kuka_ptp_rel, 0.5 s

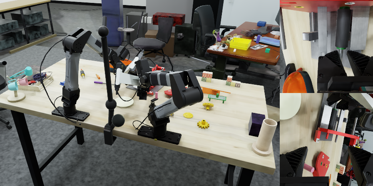R joints 49 44 24 -13 21 -72, 242 -74 127, 77 36 -53, 51 14 85, 93. L joints -23 101 59 -11 13 82, 400 38 47, 45 -43 -78, -81 17 -56, 22. Camera -879 -484 740, 81 31 -49, 36 -93 0

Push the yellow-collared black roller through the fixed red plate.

L: PTP_REL {A1 4.28, A2 -10.05, A3 -3.82, A4 -6.83, A5 -1.05, A6 -3.75}
L: GRIP(22.9)
